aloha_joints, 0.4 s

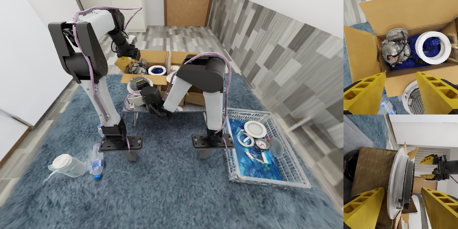R joints 69 109 38 63 42 -89, 262 137 376, 89 44 -10, 5 12 99, 72. L joints -2 102 101 -62 6 11, 429 202 462, 44 -12 -89, -25 -97 1, 59. Camera -248 -3 799, 61 -3 -79, -3 -100 2
[-0.029, 1.786, 1.758, -1.079, 0.105, 0.200, 0.63, 1.202, 1.898, 0.665, 1.098, 0.737, -1.557, 0.77]

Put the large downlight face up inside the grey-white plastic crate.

[-0.029, 1.792, 1.756, -1.080, 0.105, 0.199, 0.63, 1.190, 1.908, 0.683, 1.092, 0.724, -1.559, 0.60]
